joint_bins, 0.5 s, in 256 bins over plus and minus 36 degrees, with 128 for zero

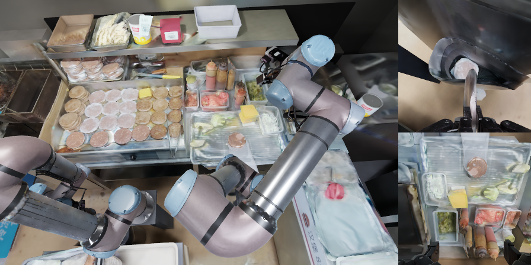R joints 46 -126 110 -95 -70 -42, 376 -336 420, 48 1 -88, -2 100 -1, 88. L joints 152 -60 139 -156 -86 38, 17 633 -132, -16 -17 -97, -43 90 -9, 9. Camera -175 -19 1025, 49 -2 -87, -6 -100 -2

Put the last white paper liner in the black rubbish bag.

128 128 128 128 128 128 255 144 155 151 90 131 174 0
